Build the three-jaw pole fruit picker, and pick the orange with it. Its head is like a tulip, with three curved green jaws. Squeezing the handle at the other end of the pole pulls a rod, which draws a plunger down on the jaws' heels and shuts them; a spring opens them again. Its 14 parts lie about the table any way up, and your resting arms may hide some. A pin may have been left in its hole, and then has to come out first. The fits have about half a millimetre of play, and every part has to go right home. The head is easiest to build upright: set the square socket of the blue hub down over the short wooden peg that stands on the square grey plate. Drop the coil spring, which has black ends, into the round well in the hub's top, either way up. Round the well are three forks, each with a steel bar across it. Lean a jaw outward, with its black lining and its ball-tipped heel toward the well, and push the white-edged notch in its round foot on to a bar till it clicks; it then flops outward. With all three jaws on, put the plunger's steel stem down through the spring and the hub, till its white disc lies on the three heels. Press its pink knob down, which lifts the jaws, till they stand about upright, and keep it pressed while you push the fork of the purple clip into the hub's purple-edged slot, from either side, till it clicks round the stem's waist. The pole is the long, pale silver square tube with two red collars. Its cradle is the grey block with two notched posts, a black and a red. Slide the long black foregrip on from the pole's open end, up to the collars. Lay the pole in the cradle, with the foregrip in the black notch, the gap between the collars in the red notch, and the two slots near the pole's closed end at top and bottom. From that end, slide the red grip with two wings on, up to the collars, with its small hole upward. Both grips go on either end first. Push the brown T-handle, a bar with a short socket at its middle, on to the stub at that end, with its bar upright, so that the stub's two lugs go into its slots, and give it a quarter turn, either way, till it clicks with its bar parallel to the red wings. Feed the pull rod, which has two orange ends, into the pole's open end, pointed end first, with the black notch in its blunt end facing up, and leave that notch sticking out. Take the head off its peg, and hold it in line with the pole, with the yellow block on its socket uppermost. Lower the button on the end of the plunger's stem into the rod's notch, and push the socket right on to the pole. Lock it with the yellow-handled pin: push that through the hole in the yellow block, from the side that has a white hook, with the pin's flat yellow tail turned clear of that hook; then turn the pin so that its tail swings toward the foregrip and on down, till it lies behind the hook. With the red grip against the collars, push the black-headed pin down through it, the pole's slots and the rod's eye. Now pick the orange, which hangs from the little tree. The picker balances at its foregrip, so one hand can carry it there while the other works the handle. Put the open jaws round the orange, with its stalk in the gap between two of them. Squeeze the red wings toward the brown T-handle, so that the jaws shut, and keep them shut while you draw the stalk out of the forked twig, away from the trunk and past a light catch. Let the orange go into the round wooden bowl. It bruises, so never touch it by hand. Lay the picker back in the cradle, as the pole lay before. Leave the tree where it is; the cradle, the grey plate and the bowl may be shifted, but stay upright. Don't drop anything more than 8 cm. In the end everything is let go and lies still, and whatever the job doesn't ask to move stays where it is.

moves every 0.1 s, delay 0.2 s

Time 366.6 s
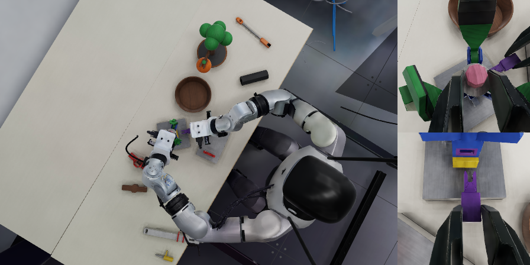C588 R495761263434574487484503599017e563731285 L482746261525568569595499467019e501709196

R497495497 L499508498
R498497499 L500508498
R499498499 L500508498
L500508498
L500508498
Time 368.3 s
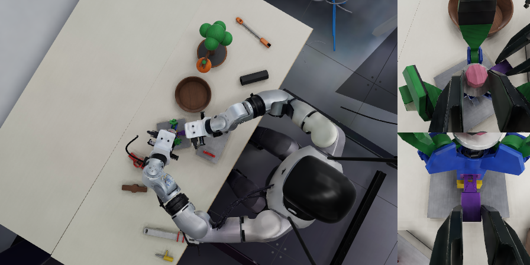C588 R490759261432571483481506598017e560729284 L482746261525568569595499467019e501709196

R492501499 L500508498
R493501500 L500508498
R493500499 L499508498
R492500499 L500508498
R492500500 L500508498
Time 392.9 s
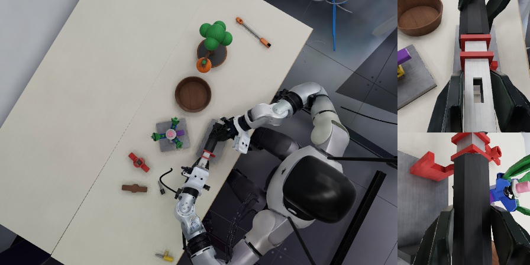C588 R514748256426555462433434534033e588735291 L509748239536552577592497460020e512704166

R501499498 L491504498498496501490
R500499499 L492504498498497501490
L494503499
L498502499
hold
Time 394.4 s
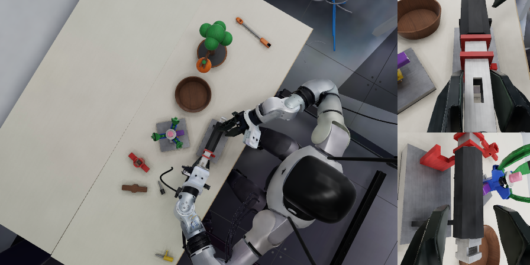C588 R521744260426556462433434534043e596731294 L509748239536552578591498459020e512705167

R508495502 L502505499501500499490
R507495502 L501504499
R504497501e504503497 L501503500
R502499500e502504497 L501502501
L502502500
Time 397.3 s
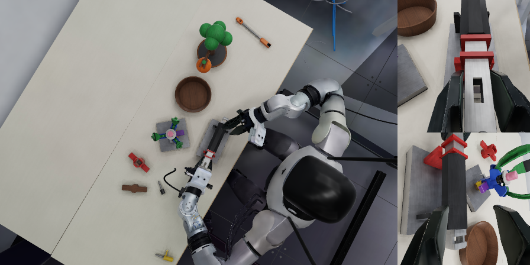C588 R524741261426555461433434534043e599731293 L512754239536548580592498460020e512708167

L500507500
L500507500
L500508499
L500508500
L499505500
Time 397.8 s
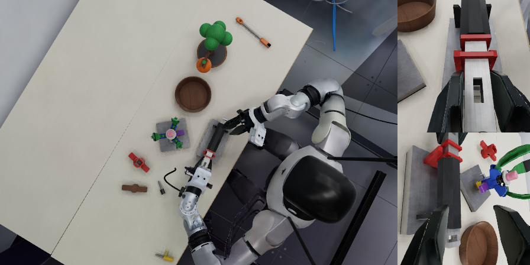C588 R524741261426555461433434534043e599731293 L512757239536548580592498460020e512710167

L500504499
L500503498
L500503498
L500503498
L500503498
L500503498
L500503498
L500500500500500500490
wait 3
L500500500500500500514
L500500500500500500509
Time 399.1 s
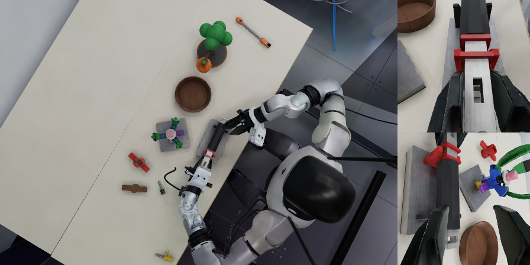C588 R524741261426555461433434534043e599731293 L512757240536547580591499459020e512711168

L500500500500500500506
hold
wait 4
L495492489
L490485477
L482479472501497500500
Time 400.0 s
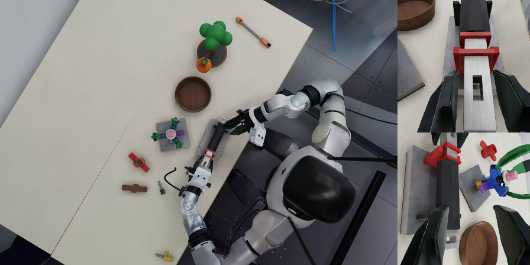C588 R524741261426555461433434534043e599731293 L511757238536548580591499460029e512709167

L479477474502495499500
L483483482502495499500
L479489492501489499516
L474493500501483500516
L468497502500478500509
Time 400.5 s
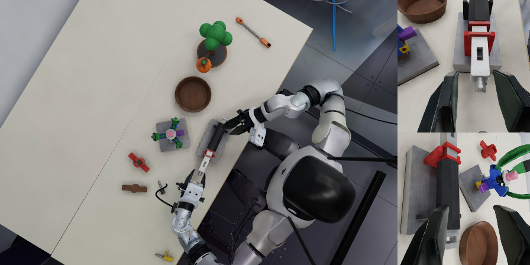C588 R524741261426555461433434534043e599731293 L505750229532548582593498464032e515703163

L466499503500477499500
L467502503500477499500
L466502503499477499500
L466503504500477499500
L467504504500477499500
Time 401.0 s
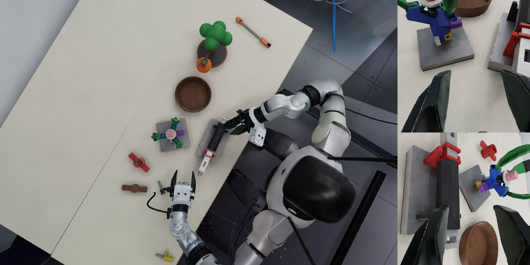C588 R524741261426555461433434534043e599731293 L491750230506548587600499494044e515702163

L467506503500477499500
L466507502499477500500
L465508502499477500500
L465508501499477500500
L465509501499477500500
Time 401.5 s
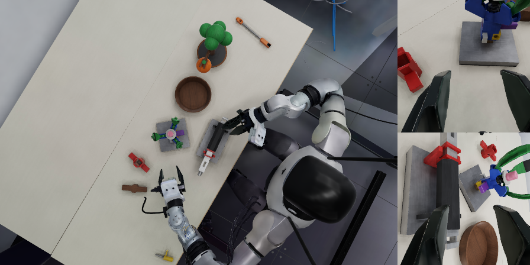C588 R524741261426555461433434534043e599731293 L478753234477549584596498527044e514705165

L465510500499477500500
L467511500500478500500
L470510498499481500500
L475508498499484501500
L479506499499487501500
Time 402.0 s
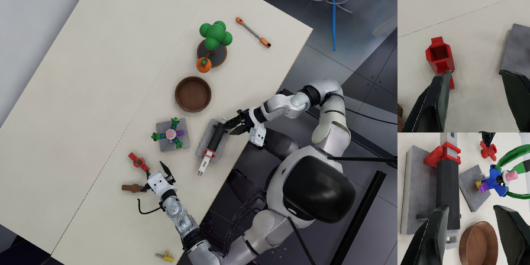C588 R524741261426555461433434534043e599731293 L464758236452550572583498556044e510711169

L484505499500490500500
L487503499500492500500
L489503499500493501500
L490502500500494501500
L490502501500495501500
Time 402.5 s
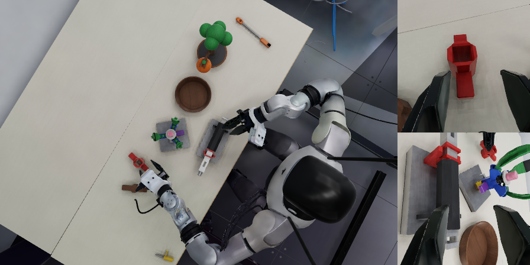C588 R524741261426555461433434534043e599731293 L456762236441551563572498569044e509715173

L489501501500495501500
L491501500500496501500
L495500500
L498499500
L498498501
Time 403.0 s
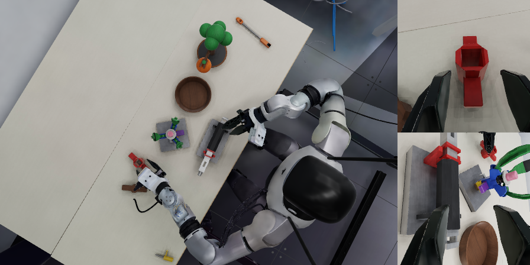C588 R524741261426555461433434534043e599731293 L453763236436550559567499574044e508717175

L499498501
L499498501
hold
hold
hold
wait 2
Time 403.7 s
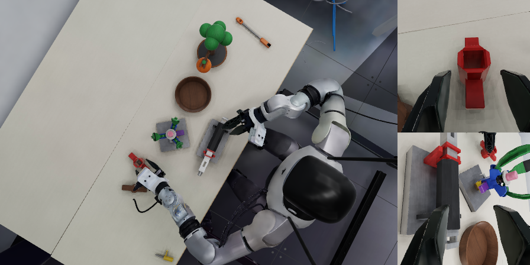C588 R524741261426555461433434534043e599731293 L452763236436550558567499574044e508717176

L495502503500499500500
L491504506
L489505505500498501500
L493505501
L495504501
L495502504
L494503505
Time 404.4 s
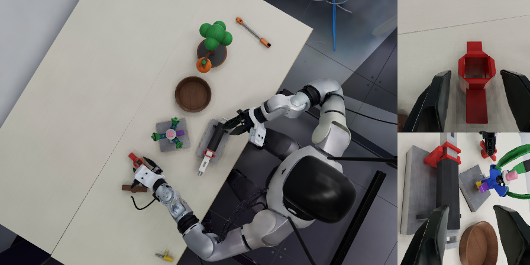C588 R524741261426555461433434534043e599731293 L450765238434550557565498576044e507719179

L493503504
L493503504
L495502502
L497501500
hold
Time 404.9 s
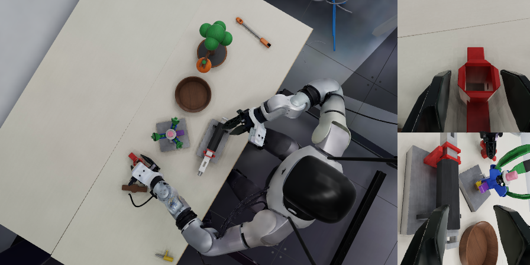C588 R524741261426555461433434534043e599731293 L447766240434549557565498576044e506720182

L500500501499500500475
L501500502500501500475
L501500502500501500486
L501500501500501500489
L500500500500500500488
